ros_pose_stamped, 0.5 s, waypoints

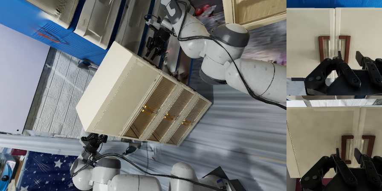R 654 49 726, -25 97 -1, -1 -1 -100, 42. L 520 570 729, 22 -97 1, 0 1 100, 42. Camera -139 -144 1373, 64 36 -67, -35 -64 -68
right_pose: {position: {x: 0.6539, y: 0.0490, z: 0.7257}, orientation: {x: -0.704, y: -0.087, z: 0.094, w: 0.698}}
right_gripper: {position: 0.0422}
left_pose: {position: {x: 0.5204, y: 0.5702, z: 0.7290}, orientation: {x: 0.700, y: 0.079, z: 0.080, w: 0.705}}
left_gripper: {position: 0.0415}

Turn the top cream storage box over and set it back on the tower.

right_pose: {position: {x: 0.6445, y: 0.0713, z: 0.7263}, orientation: {x: -0.701, y: -0.086, z: 0.087, w: 0.702}}
right_gripper: {position: 0.0421}
left_pose: {position: {x: 0.5293, y: 0.5410, z: 0.7305}, orientation: {x: 0.702, y: 0.083, z: 0.084, w: 0.702}}
